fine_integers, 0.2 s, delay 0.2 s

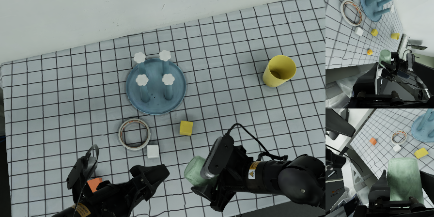R 210 -60 161, 21 56 -80, 67 -68 -30, 66. L 223 55 264, 22 -73 -65, 25 -60 76, 89. Camera 202 20 778, 28 -5 -96, -27 -96 -3
20979,-5984,16067,-24404,-8800,-5547,6636,22310,5535,26363,22395,4051,1126,8879

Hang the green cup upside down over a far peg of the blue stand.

21916,-804,21911,-21757,-11350,-6935,6123,22311,5537,26361,22388,4054,1142,8854
